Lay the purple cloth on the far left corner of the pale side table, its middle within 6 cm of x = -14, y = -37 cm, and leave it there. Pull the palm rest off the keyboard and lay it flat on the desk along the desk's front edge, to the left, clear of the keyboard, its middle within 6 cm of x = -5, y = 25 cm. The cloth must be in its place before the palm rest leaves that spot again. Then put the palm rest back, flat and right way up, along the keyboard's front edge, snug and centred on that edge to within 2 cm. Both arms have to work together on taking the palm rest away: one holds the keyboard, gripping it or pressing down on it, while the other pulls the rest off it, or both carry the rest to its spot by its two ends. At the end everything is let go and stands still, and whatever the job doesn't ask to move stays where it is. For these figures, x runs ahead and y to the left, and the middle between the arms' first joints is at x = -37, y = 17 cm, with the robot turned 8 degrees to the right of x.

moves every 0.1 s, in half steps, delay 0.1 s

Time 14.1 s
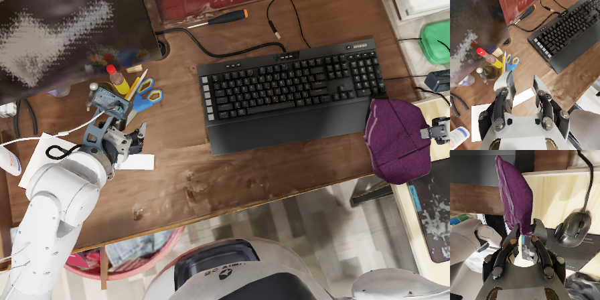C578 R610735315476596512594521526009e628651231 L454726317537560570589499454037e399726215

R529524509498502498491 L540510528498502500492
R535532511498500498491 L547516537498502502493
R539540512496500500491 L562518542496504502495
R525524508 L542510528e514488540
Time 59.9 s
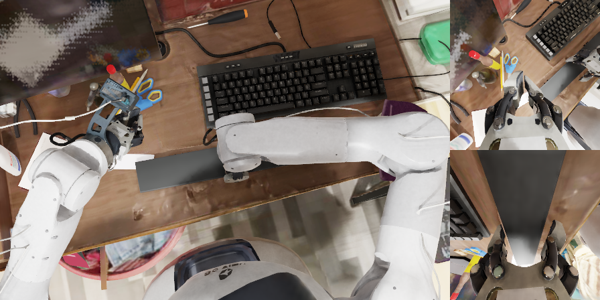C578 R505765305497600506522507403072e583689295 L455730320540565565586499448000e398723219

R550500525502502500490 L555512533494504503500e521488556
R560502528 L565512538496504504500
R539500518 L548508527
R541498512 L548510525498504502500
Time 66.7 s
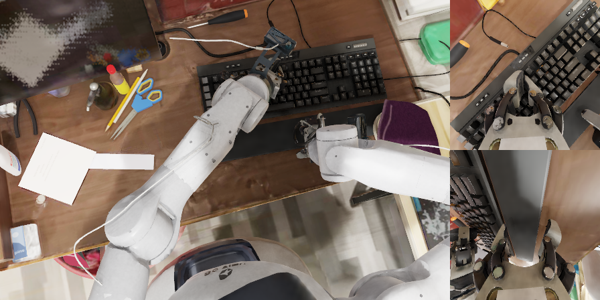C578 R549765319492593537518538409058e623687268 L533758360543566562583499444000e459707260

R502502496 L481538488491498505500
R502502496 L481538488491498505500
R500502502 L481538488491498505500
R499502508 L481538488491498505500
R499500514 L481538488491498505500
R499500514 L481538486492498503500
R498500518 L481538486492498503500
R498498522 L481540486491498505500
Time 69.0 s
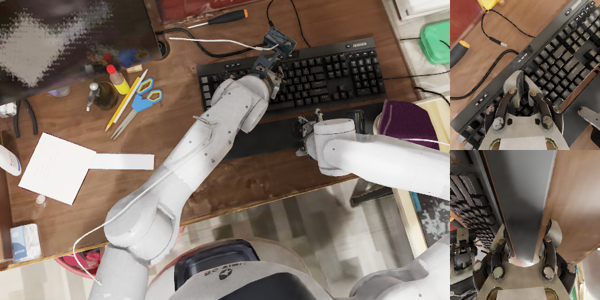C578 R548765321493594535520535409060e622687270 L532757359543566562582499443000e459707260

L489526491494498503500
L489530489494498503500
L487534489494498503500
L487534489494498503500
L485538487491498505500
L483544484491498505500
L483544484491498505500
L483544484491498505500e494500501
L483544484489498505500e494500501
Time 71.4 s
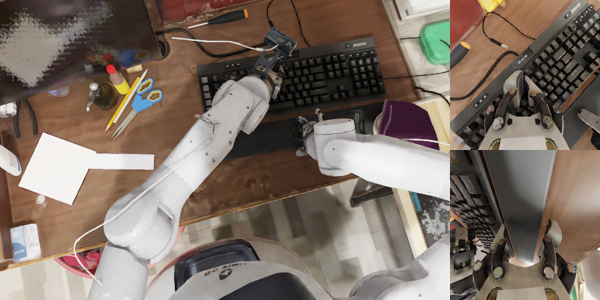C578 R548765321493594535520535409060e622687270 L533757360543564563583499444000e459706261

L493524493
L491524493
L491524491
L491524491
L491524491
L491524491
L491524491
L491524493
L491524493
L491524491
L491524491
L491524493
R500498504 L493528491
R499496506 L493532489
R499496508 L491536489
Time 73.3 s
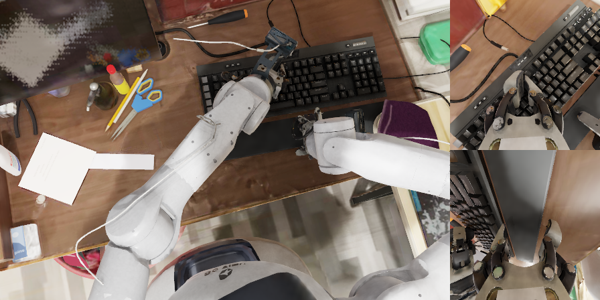C578 R548765321493594533520534408060e621687270 L534757361544563564583500444000e459706260

R498488520 L489540485492498503500
R498488518 L489540485492498503500
R498488518 L489540485492498503500
R498488518 L489540485492498503500
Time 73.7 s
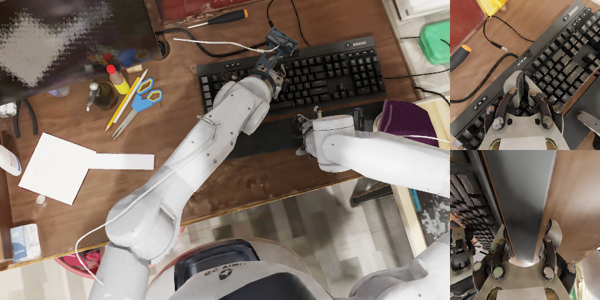C578 R548765321493594532520533408060e621686271 L534757361544563565583500444000e459706260

R498488518 L489540485492500503500
R498488518 L489540485492500503500
R499488516 L489540485492498503500
R499488516 L487540485491498505500
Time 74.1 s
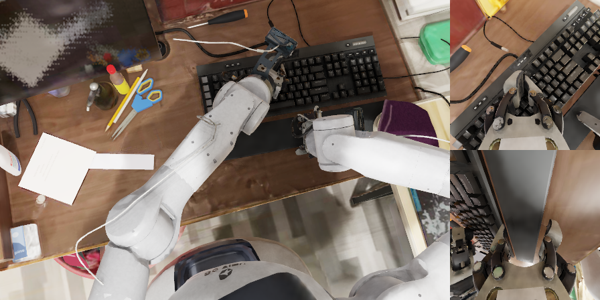C578 R548765322493594532520533408061e621686271 L534757361544562565583500444000e459707260

R499488516 L487540485491498505500
R499488516 L488540483492500503500
R499488516 L490540483492500503500
R499488516 L489540485491498505500e498502500
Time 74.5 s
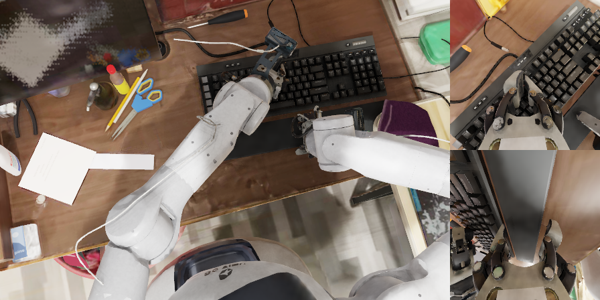C578 R548765322493594533520533408061e621686271 L534757361544562565583500444000e459707260

R499488516 L487540485489498505500
R499488516 L487540485491500505500
R499488516 L487540485491500505500
R499488516 L487540485491500505500
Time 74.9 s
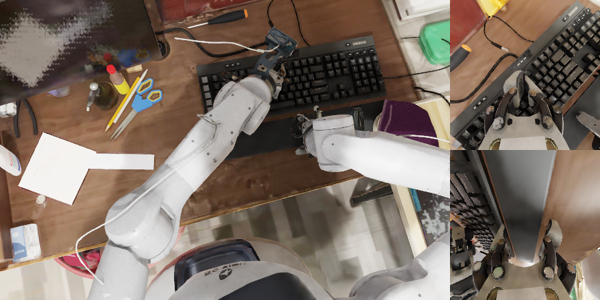C578 R548765322493594533520533408061e621686271 L534757361544562565583500444000e459706261

R499488516 L488540483491500505500
R500488516 L488540483491500505500
R500488516 L487540485491500505500
R500488516 L487540485492500503500
R499488516 L487540485492500503500
R499488516 L487540485491498505500
R500488516 L487540485491498505500
R500488516 L487540485489498505500
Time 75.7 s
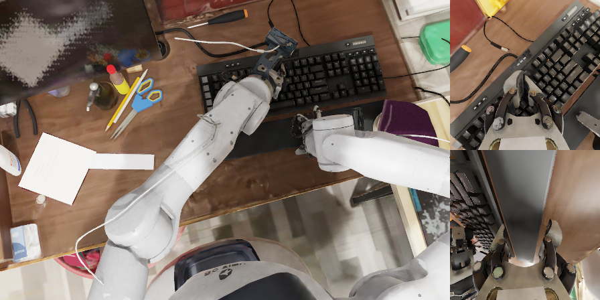C578 R548765322493594533520533408061e621686271 L534757361544562565583500444000e459706261

R500488516 L487540485490500503500
R500490516 L487540485492500503500
R500490516 L488538483492498503500
R500488516 L488538483491498505500
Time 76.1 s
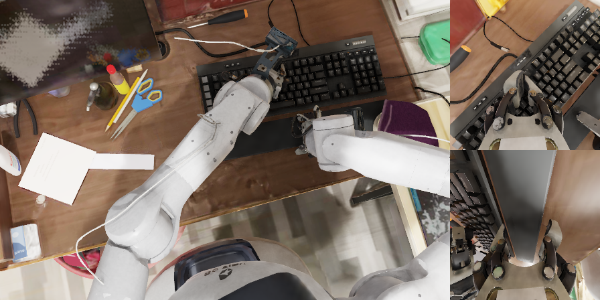C578 R548765322493594533520533408061e621686271 L534757361544562565583500444000e459706261

R500488516 L487540485491500505500
R501490514 L487540485491500505500
R501490514 L487540485491498505500
R500490516 L488540483489498505500
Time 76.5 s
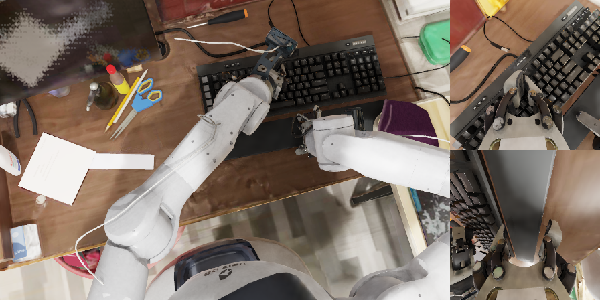C578 R548765322493594533520533408061e621686271 L534757361544562565583500444000e459706261

R499490516 L488540481489498505500
R498490518 L488540479491500505500
R500488520 L488542477492500503500
R500488522 L486542477492500503500
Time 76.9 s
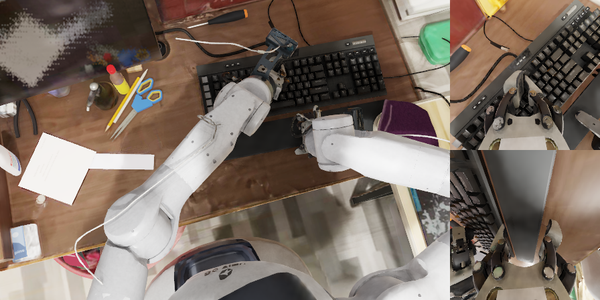C578 R547765322493594532520533408061e621686271 L534757360544562565583500444000e458706261

R500486524 L486542479489498505500
R500486526 L488544479489498505500
R500484526506502501500 L488544477489498505500
R500484526506502501507 L488544479489500505500
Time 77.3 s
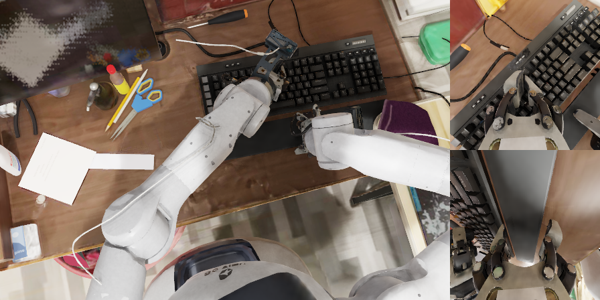C578 R547765322493595532521532408061e620686271 L534757360544562565583500444000e457707260

R502484526506502501500 L488544479489500505500
R502484524508502501500 L488544481489500505500
R502484524508504501500 L488544481489500505500
R502484524508504501500 L488544481489500505500
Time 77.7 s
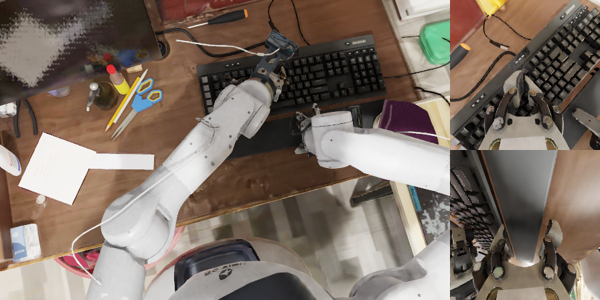C578 R547765322493595531521532408062e620686272 L534757360544562565583500444000e457707260

R502484524508504501500 L486544481489500505500
R500484524508502501500 L486544481489500505500
R500484524508502501500 L488542481489500505500
R502484524508502501500 L488544481489498505500
R502484524508502501500 L486544481489498505500
R502484524508502501500 L486544481489500505500
R500484524508502501500 L488544481489500505500
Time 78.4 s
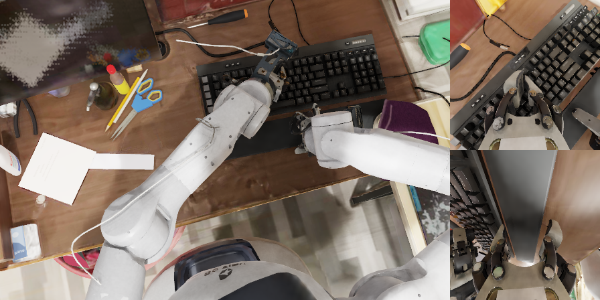C578 R547765322493595531521532408062e620686272 L534757359544562565583500444000e457707260

R500484524508504501500 L488542483491500505500
R502484524508504501500 L486542483491498505500
R502484524508502501500 L488544483489498505500
R502484522508502501500 L488544483489500505500
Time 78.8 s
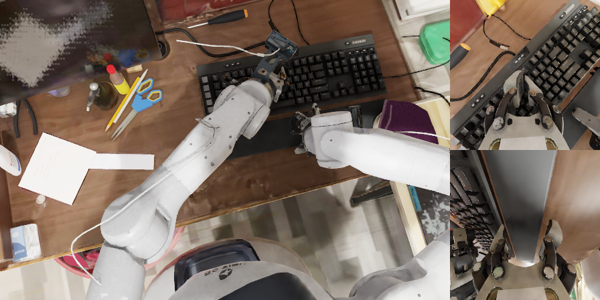C578 R547765322493595531521532408062e620686272 L534757359544562565583500444000e457707260

R500484522508502503500 L486542483489500505500
R500484522508502503500 L486542481489500505500
R500484522508502501500 L486542481489498505500
R500484522508502501500 L488544483490498503500
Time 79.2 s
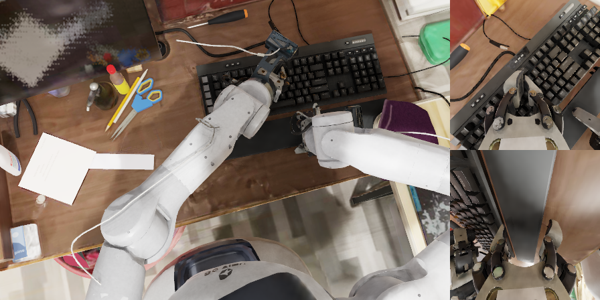C578 R547765322492595531521532408062e620686272 L534757359544562565583500444000e457707260

R500484522508502501500 L488542483492500503500
R500484522508502501500 L488542483491500505500
R500486522506502501500 L488542483489498505500
R500486522506502501500 L488544483489498505500
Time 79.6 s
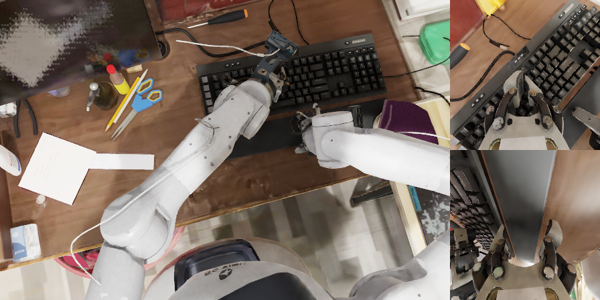C578 R547765323492595531521532408062e620686272 L534757359544562565583500444000e457707260

R500484522508502501500 L488542483489500505500
R500484522508502501500 L486542483489500505500
R500484522508502501500 L486542483489498505500
R502484522508502501500 L488542483489498505500
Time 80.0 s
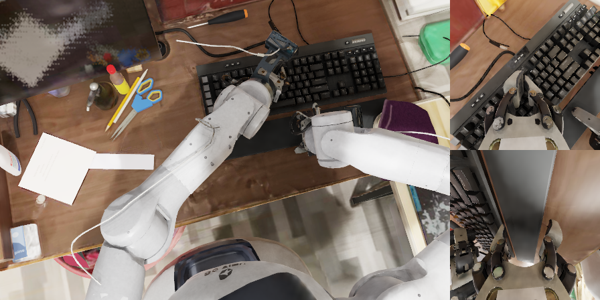C578 R547765323493595531521532408062e620686272 L534757359544562565583500444000e457707260

R502484522508502501500 L488542483489498505500
R500484520508502501500 L486542483489500505500
R500484520506502501500 L486542483489500505500
R500486520506502501500 L488542483489500505500
R500486520506502501500 L488542483489498505500
R500486520508502501500 L486542483489498505500
R500486520508502501500 L486542483489498505500
R500486520506502501500 L486542483492498503500
R502486520506502501500 L488542483492498503500
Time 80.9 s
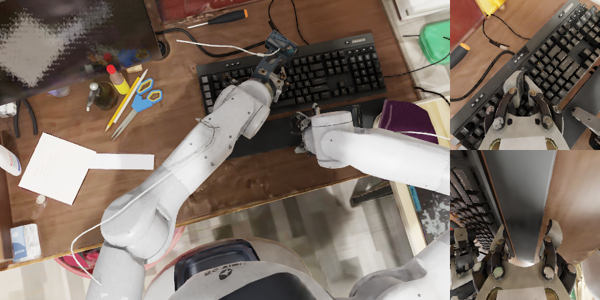C578 R547765323493595532521532408062e620686272 L534757359544562565583500444000e457707260

R502486520506502501500 L488544483489500505500
R500486520506502501500 L488544483489500505500
R500486520506504501500 L486542483489498505500
R500486520506502501500 L486542483489498505500
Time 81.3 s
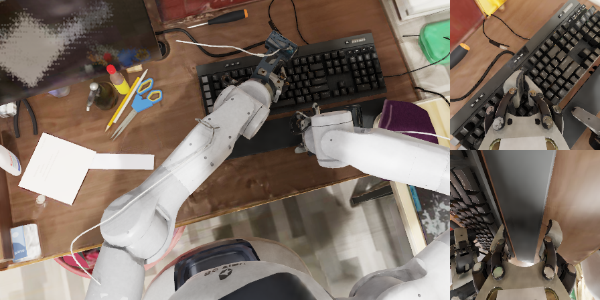C578 R547765323493595531521532408062e620686272 L534757359544562565583500444000e457707260

R500486520508502503500 L486542483489498505500
R500484520508502503500 L486542483489500505500
R500484520506502501500 L488542483489500505500
R500486520506502501500 L488542483489498505500
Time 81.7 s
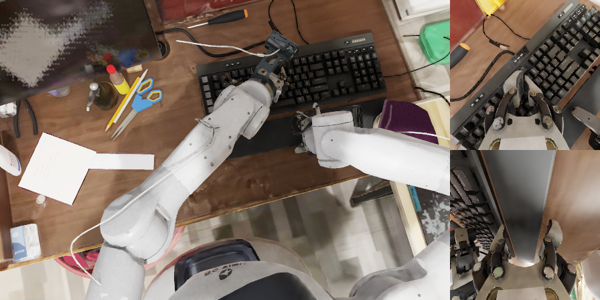C578 R547765323492595531521532408062e620686272 L534757359544562565583500444000e457707260

R500486520506502501500 L485542485489498505500
R500486520508502501500 L485542485489498505500
R500486520508502501500 L486542483491500505500
R500486520506502501500 L486542483491500505500
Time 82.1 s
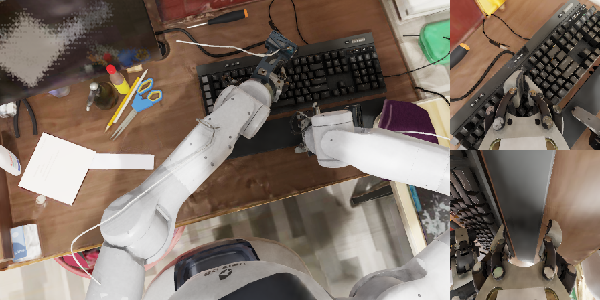C578 R547765323493595532521532408062e620686272 L534757359544562565583500444000e457707260

R500486520506502501500 L486542483489498505500
R500486520506502501500 L485542485489498505500
R500486520506502501500 L485542485489498505500
R500486520506502501500 L485542485489498505500
R500486520506502501500 L485542485489498505500
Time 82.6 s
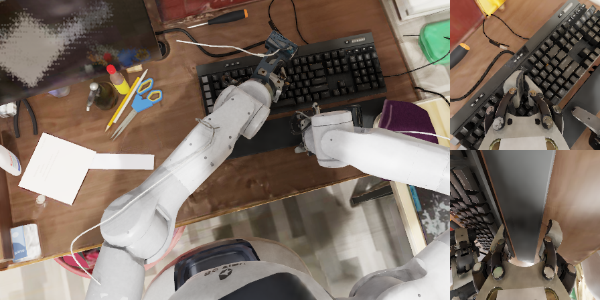C578 R547765323493595531521532408062e620686272 L534757359544562565583500444000e457707260

R500486520506502501500 L486542483489498505500
R500486518506502501500 L486542483489500505500
R500486518508502501500 L486542483491500505500
R500486520508502501500 L486542483491498505500
R500486518506502501500 L485542485489498505500
R502486518506502501500 L487542485489500505500
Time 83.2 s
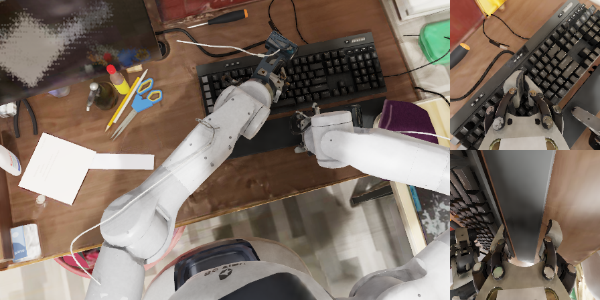C578 R547765323493595532521533408062e620686272 L534757359544562565583500444000e457707260

R502486520506502501500 L485542485489500505500
R500486518506502503500 L485542485490498503500
R501488510506502503500 L485542485490498503500
R504490504506502501500 L485542485492498503500
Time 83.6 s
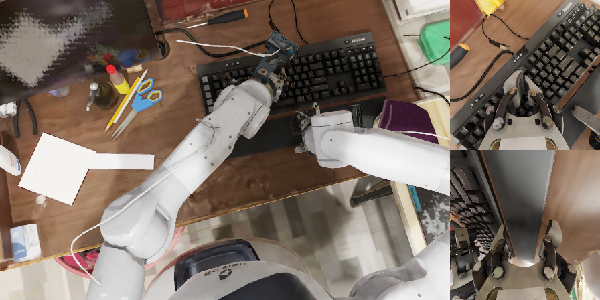C578 R547765323493594532520533408061e620686272 L534757359544562565583500444000e457707260

R502492498 L485542485491498505500
R503496494 L485542485491498505500
R501498492 L485542485489498505500
R501500488 L485542485489498505500
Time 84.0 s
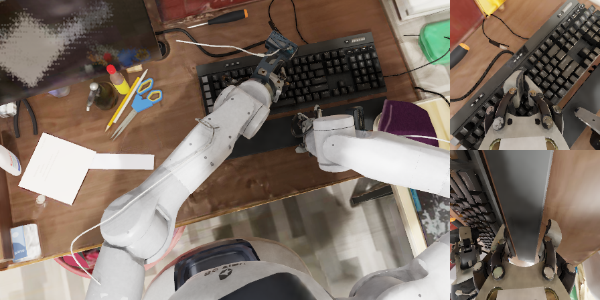C578 R548764322493594535520535409059e621686271 L534757359544562565583500444000e457707260

R501502488 L485542485491498505500
R503504488 L485542485491498505500
R503504488 L485542485491498505500
R501504492 L485542485491498505500
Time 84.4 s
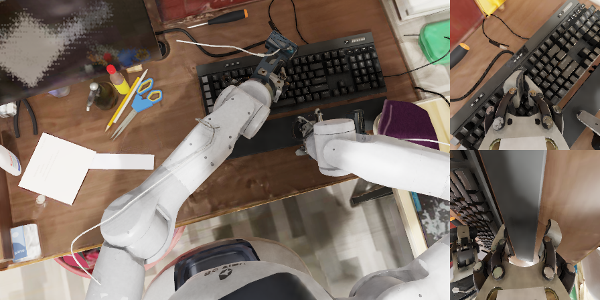C578 R548764321493593535520536409059e622687270 L534757359544562565583500444000e457707260

R500502496 L485542485489498505500
L485542485489498505500
L485542485491498505500
L485542485491498505500
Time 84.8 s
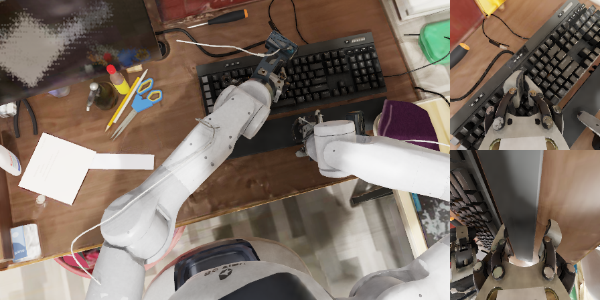C578 R548765320493593535519536409059e622687269 L534757359544562565583500444000e457707260

L485542485491500505500
L485542485492500503500
L485542485490498503500
L500500500500500500500
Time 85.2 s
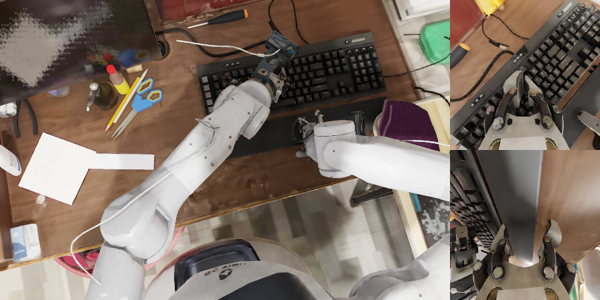C578 R548765320493593535519536409059e622687269 L534757359544562565583500444000e457707260

hold
L498506498
L498506498
L498506498
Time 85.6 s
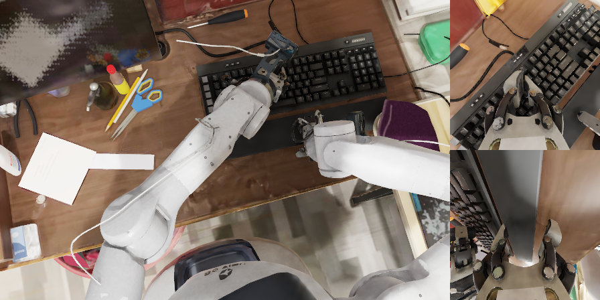C578 R548765320493593535520535409059e622687269 L534757359544562565583500444000e457707260

L498506498
L498506498
L498506498
L498506498
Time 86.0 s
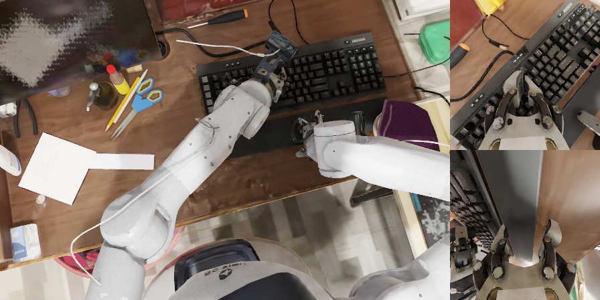C578 R548765320493593535520535409059e622687269 L534757359544562565583500444000e457707260

L498506498
L498506498
L498506498
L498506498
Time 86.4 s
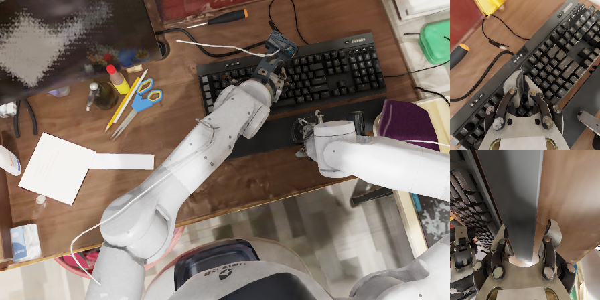C578 R548765320493593535520535409059e622687269 L534757359544562565583500444000e457707260

L498506498
L498506498
L498506498
L498506498
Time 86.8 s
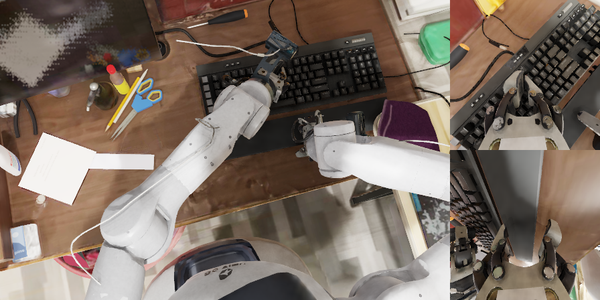C578 R548765320493593535520535409059e622687269 L534757359544562565583500444000e457707260

L498506498
L498506498
L498506498
L498506498
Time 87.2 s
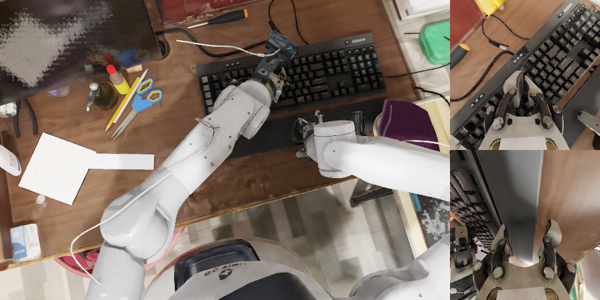C578 R548765320493594535520535409059e622687269 L534757359544562565583500444000e457707260

L498506498
L498506498
L498506498
L498506498
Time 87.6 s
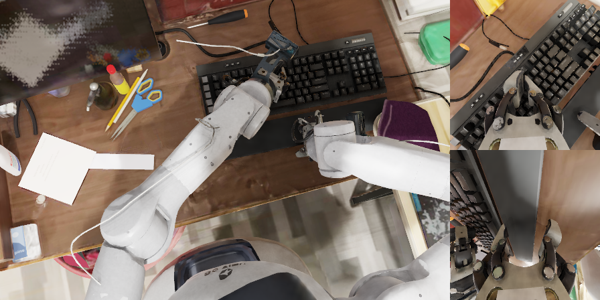C578 R548765320493594535520535409059e622687270 L534757359544562565583500444000e457707260

L498506498
L498506498
L498506498
L498506498
L498506498
L498506498
L498506498
L498506498
L498506498
L498506498
L498506498
L498506498
L498506498
L498506498
L498506498
L498506498
L498506498
L498506498
L498506498
L498506498
L498506498
L498506498
L498506498
L498506498
L498506498
L498506498
L498506498
L498506498
L498506498
L498506498
L498506498
L498506498
L498506498
R484500499 L498508498
R468498499502498502500 L496510496
R458496500504494502500 L496512496
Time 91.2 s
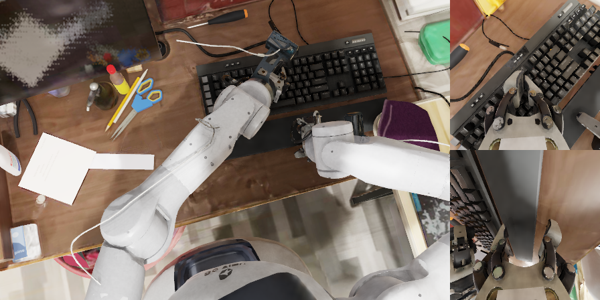C578 R546765320493593535519535409059e621687271 L534757359544562565583500443000e457707260

R460496500 L496514496
R474498502 L496514496
R489500507 L495516493
R495500512 L495518493
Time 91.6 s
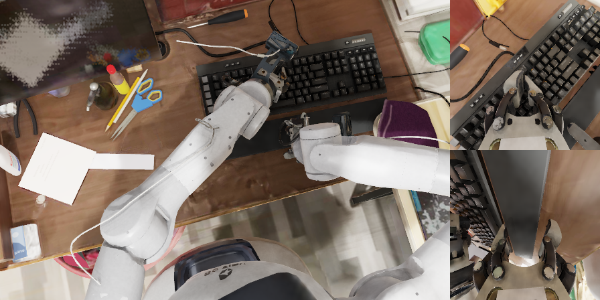C578 R540764320491593536521537410059e617686275 L534757359545561565582500443000e456707260

R495498510 L495518493
R495498508 L495518493
R497498508 L495518493
R497496510 L495518493
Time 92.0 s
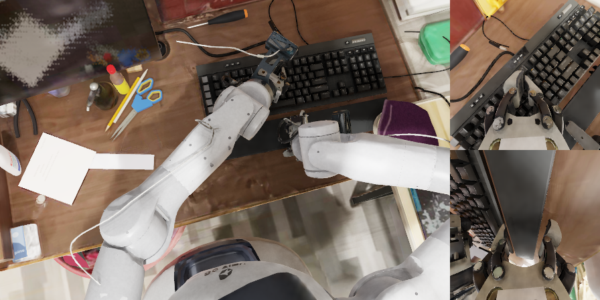C578 R540765321491593535521536409059e616686276 L534757359545561565582500443000e456708260

R497496510 L495518493
R499494512 L495518493e494496503
R501494512 L495518493e494494503
R501494512 L493518493
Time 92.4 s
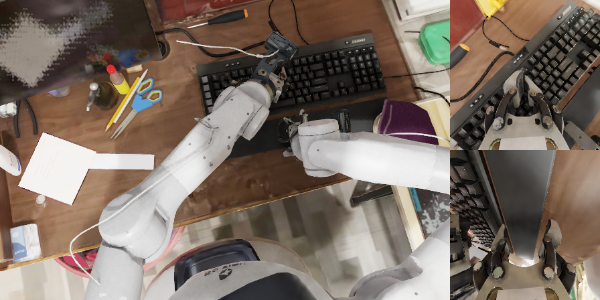C578 R540765321491593535522536409059e616686276 L535757359545561565583499444000e456707261

R503494512 L493518493
R505494513 L493518493
R507494513 L493518493
R507494513 L493518493
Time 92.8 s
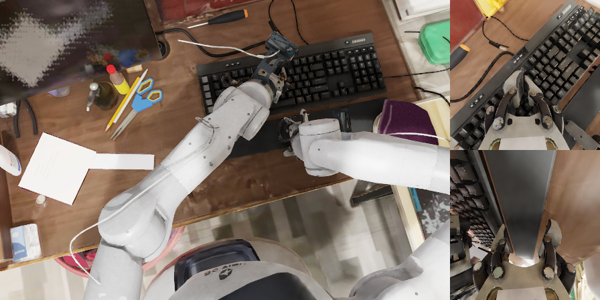C578 R540765321491593534522536409059e617686275 L535757359545561566582500443000e456706261

R507494513 L493518493
R507494513 L493518493
R505494513 L493518493
R505494513 L495518493
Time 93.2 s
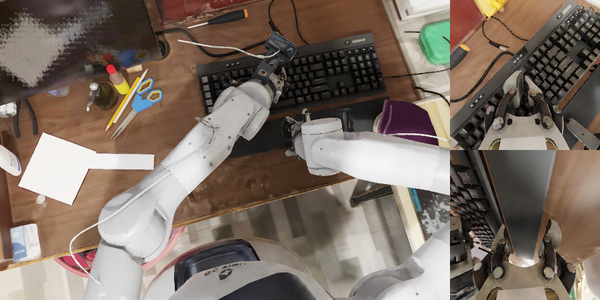C578 R541765321491593534522536409059e617686275 L535757359545561566582500443000e456706261

R505494513 L495518493
R507494513 L493518493
R505494513 L493518493
R507494513 L495518493
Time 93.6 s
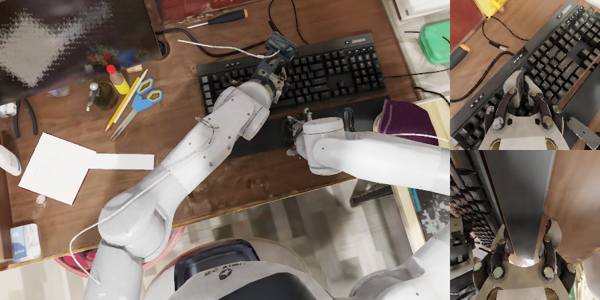C578 R542765321491593535522536409059e618686274 L535757359545561566582500443000e456706261

R507496513 L495518493
R509496513 L493518493
R507496511 L493518493
R505494511 L495518493e496496502
